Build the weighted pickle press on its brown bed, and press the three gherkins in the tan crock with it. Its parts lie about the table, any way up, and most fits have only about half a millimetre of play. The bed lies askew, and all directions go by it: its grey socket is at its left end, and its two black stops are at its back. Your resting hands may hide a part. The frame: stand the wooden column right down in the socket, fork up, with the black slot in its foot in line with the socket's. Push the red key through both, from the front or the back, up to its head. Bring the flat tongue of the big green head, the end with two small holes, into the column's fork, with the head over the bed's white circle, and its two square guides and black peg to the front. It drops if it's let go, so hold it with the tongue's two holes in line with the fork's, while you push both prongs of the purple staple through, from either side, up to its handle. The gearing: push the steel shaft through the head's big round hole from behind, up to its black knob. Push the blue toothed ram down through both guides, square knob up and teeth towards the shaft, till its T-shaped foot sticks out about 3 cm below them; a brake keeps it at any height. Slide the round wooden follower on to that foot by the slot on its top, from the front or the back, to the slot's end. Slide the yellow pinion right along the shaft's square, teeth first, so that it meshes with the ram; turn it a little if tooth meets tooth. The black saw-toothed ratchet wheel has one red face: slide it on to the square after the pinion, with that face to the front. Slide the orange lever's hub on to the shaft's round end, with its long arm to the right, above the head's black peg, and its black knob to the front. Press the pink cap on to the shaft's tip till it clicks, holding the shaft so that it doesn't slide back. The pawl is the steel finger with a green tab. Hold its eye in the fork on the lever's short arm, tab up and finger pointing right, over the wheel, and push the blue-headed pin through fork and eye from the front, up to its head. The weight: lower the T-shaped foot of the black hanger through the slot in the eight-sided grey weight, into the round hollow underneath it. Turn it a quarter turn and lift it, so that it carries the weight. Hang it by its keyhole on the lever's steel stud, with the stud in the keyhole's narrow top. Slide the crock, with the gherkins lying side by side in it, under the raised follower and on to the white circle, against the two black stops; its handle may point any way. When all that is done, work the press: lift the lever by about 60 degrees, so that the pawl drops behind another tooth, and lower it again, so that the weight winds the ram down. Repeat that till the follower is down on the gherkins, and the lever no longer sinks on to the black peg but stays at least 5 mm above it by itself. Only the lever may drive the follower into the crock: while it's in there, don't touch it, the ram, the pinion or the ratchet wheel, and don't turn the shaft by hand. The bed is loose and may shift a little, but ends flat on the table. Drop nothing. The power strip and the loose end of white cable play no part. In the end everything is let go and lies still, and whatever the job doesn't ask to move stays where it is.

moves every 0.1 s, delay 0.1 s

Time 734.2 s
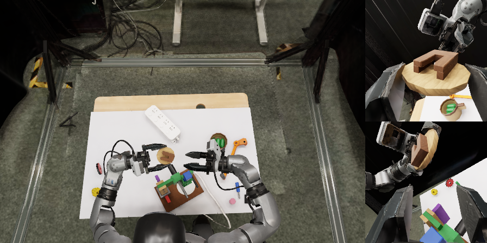C568 R501717302400503509509554583045e564711255 L488712305598485514520554418060e431730255

R505495499479497513500e495505505
R504494499480497513500e494506505 L501498499
R504492500480497513500
R505490501481497513500
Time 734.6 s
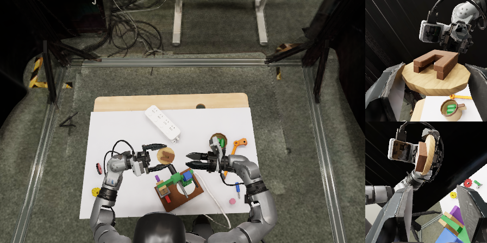C568 R503716302400493507500573569045e562712257 L488712305598484514520554419060e431730255

R500492500485497511500
R496495500490498507500
R493496499494498504500
R492496500495499503500
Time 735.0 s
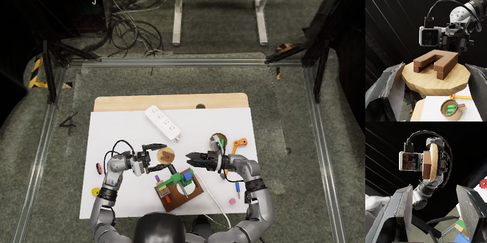C568 R502714303401486506492580559045e561713258 L488712305598484514520554419060e431730255

R492496500495499504500
R492496499495499504500
R494496499497499503500
R497497499498499502500e496507501
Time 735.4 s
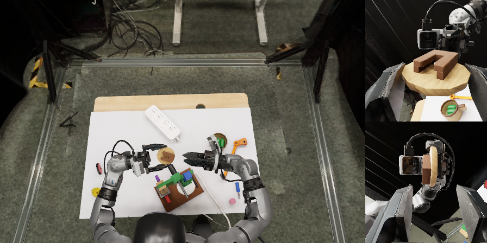C568 R500714303402484507491583556045e560714259 L488712305598484513520555419060e431730255

R498496498e496506500
R500497499
R501500499
hold
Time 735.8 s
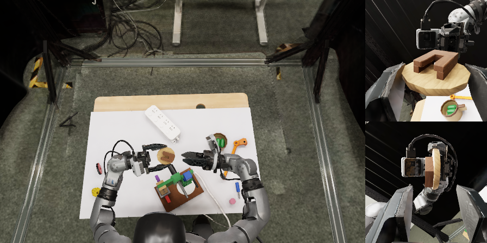C568 R499713303402483507489583555045e559715259 L488712305598484513520555419060e431730255

hold
hold
R500500498
hold
hold
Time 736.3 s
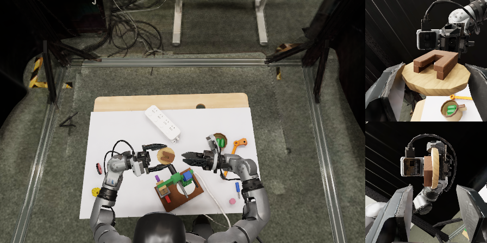C568 R499713303402483507490583555045e559715259 L488712304598484513520555419060e431730255

hold
R497499498499499502500
R494499497
R492498496
R492497498
R492496499
